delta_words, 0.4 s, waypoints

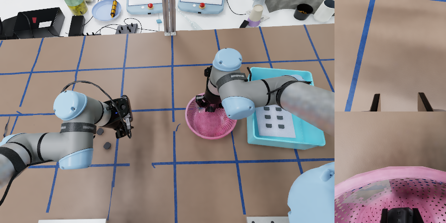R 145 760 361, 0 100 -1, 100 0 -9, 29. L -184 717 289, 29 93 21, 23 15 -96, 42. Camera 806, -4 91 42, 100 5 0

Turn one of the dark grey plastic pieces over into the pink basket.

R down 8 near 1 ccw 1 close 29 L left 5 down 4 tipnear 1 cw 1 tipleft 2 close 1
